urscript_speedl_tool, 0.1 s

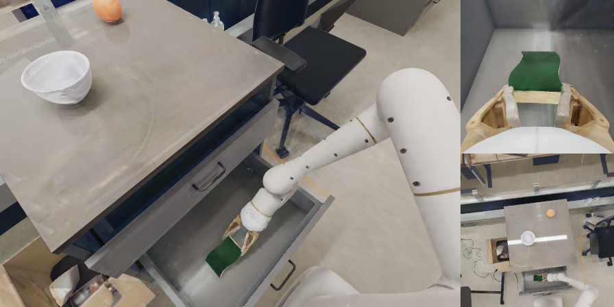R 13 853 185, -56 57 -60, -73 0 68, 59. Camera 402, 0 84 54, 100 0 0

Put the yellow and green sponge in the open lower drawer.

speedl(in_tool([0.007, 0.004, -0.004, 0.00, 0.00, 0.00]), a=5)
rq_move(123)
